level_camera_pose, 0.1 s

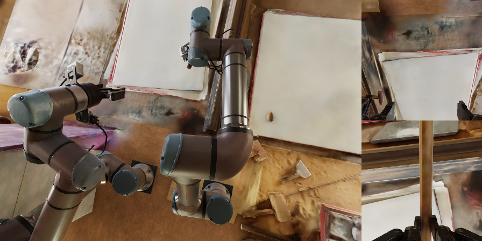R 15 826 473, 0 100 0, -34 0 -94, 18. L -323 571 242, 13 86 50, -97 1 23, 88. Camera 1136, -11 98 19, 99 11 0
R504707368500600500466500406018 L419643310513586550403501523088

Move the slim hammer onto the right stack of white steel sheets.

R535719375500600500439500421000
